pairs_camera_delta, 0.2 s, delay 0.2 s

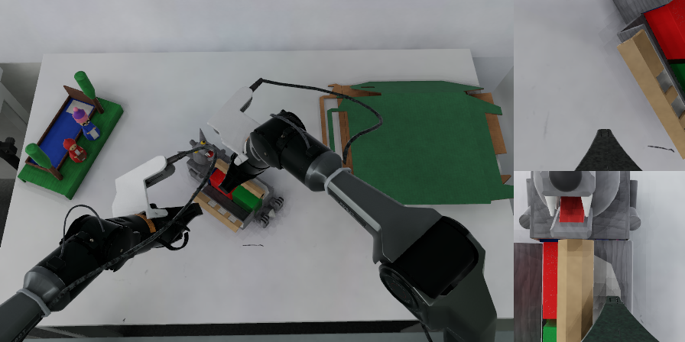R -29 -8 843, -29 17 94, 62 -72 32, 0. L -132 93 790, 30 4 95, 86 -44 -25, 0. Camera 850, -1 -42 -91

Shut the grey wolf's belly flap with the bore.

R: position x=+38 y=-9 z=-4 rotation rx=-0.4 ry=+0.5 rz=-0.2 grip=+15 | L: position x=+6 y=-8 z=+9 rotation rx=+0.1 ry=-0.1 rz=-0.2
